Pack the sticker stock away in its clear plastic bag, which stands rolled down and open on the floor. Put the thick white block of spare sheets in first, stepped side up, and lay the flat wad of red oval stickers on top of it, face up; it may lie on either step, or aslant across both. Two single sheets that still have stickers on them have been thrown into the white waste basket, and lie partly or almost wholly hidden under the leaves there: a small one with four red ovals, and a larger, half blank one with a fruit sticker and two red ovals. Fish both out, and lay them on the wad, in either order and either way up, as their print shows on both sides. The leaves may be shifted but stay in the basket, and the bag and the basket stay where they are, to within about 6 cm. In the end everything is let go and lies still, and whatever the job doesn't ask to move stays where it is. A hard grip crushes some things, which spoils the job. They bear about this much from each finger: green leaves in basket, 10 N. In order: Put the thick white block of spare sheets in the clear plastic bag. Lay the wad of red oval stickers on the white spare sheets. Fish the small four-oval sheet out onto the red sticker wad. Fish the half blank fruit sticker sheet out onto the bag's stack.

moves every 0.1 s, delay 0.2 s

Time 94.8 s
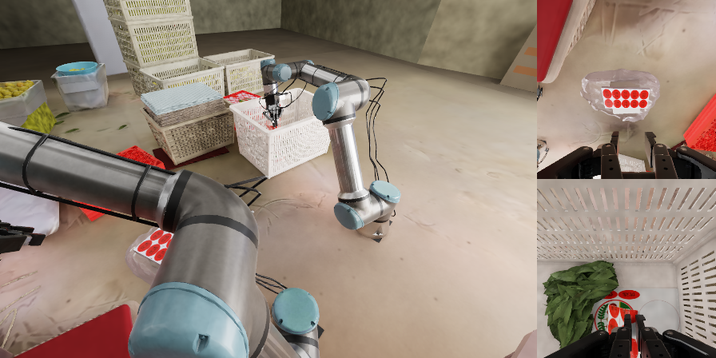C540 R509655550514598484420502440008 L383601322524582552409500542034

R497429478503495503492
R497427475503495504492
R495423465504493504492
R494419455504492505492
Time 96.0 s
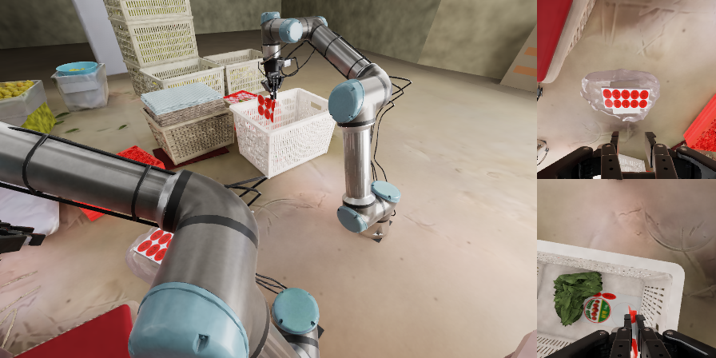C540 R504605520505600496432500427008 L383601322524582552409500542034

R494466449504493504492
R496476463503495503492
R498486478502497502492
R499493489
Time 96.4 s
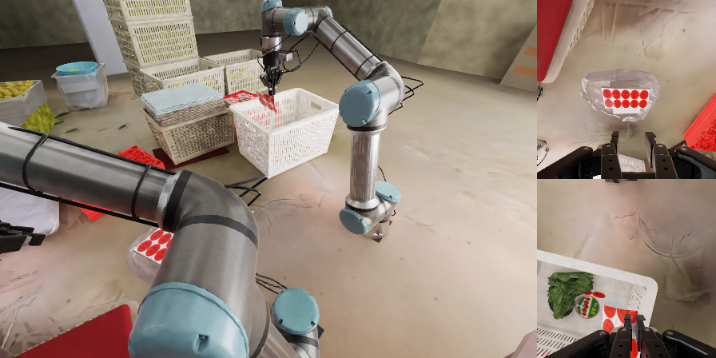C540 R503597508502600499436500423008 L383601322524582552409500542034

R500497494
R500498497
hold
hold
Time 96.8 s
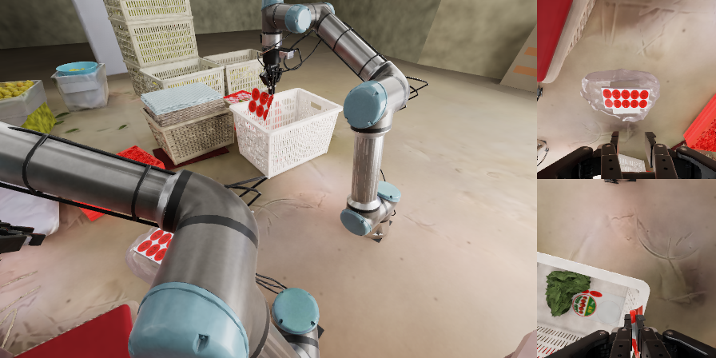C540 R502595504500600500438500422008 L383601322524582552409500542034

hold
hold
hold
hold
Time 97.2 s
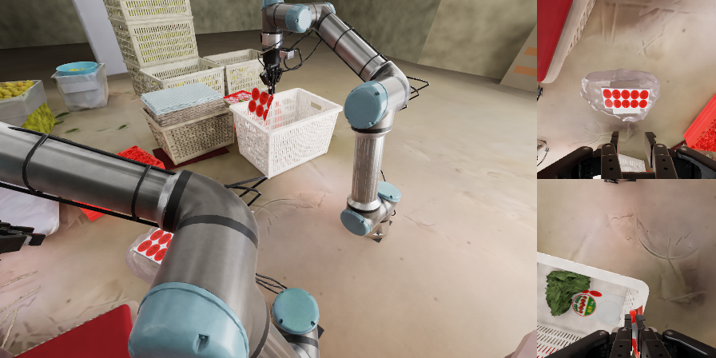C540 R502595504500600500438500422007 L383601322524582552409500542034

hold
hold
hold
hold
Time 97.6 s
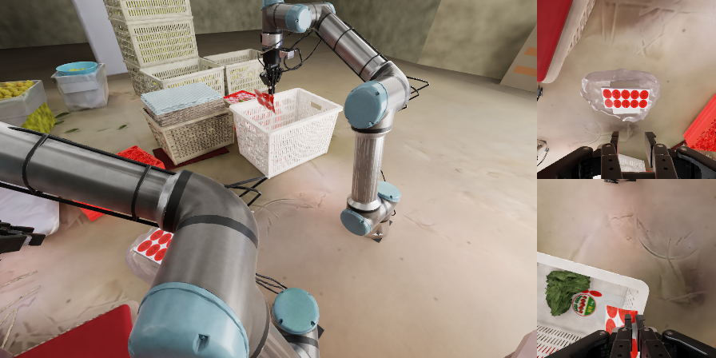C540 R502595504500600500438500422007 L383601322524582552409500542034

hold
hold
hold
hold
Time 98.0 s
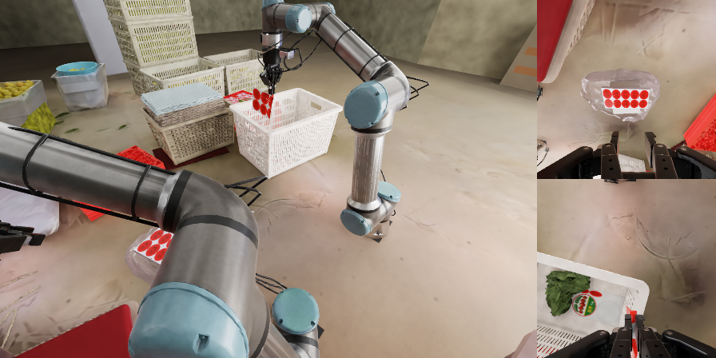C540 R502595504500600500438500422007 L383601322524582552409500542034

hold
hold
hold
hold
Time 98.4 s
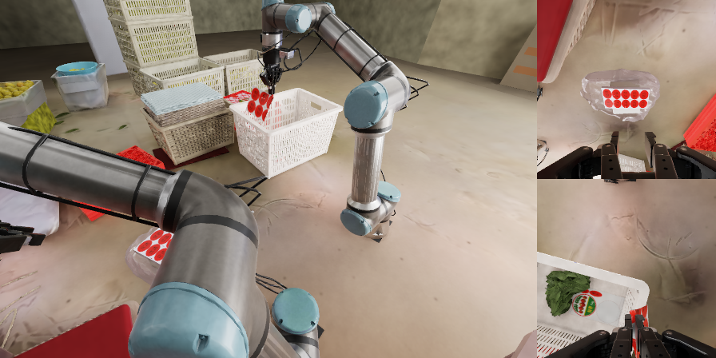C540 R502595504500600500438500422007 L383601322524582552409500542034

hold
hold
hold
hold
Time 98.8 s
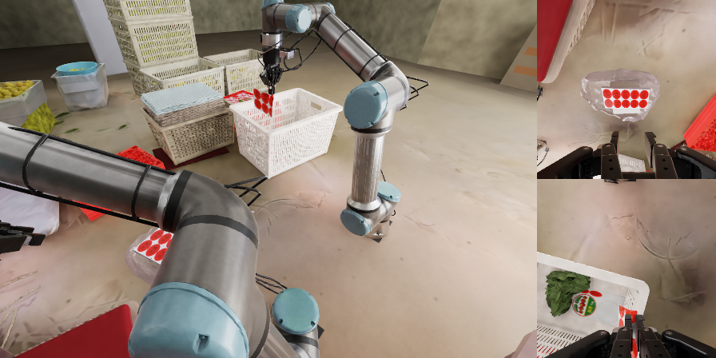C540 R502595504500600500438500422007 L383601322524582552409500542034

hold
hold
hold
hold
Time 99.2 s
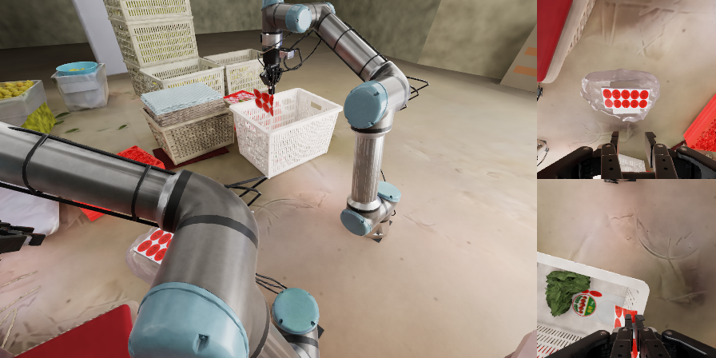C540 R502595504500600500438500422006 L383601322524582552409500542034

hold
hold
hold
hold
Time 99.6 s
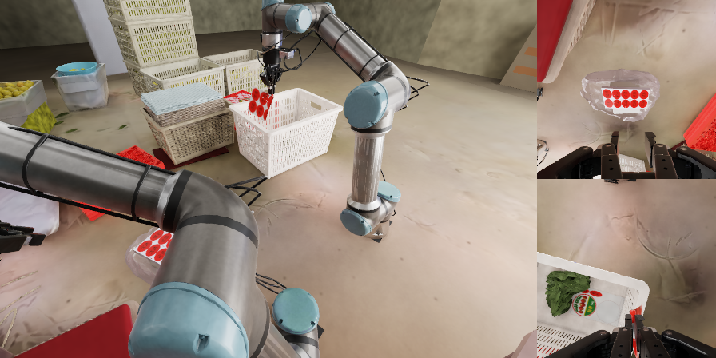C540 R502595504500600500438500422006 L383601322524582552409500542034

hold
hold
hold
hold
